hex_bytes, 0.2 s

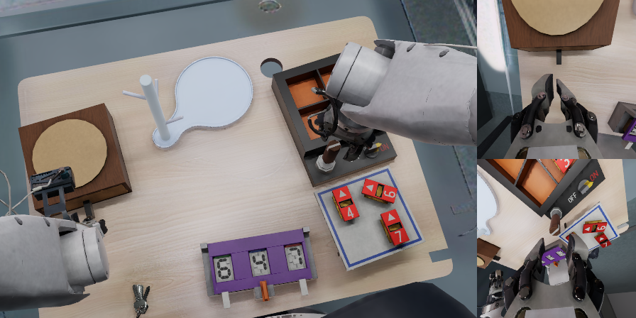R 176 858 326, 2 100 5, 90 1 -43, 41. L -285 940 193, -21 89 40, 95 7 32, 4. Camera 1029, 0 95 32, 100 0 0

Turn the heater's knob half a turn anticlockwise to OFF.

8117F36AF80780A801B867A98AB7788376E183AF08
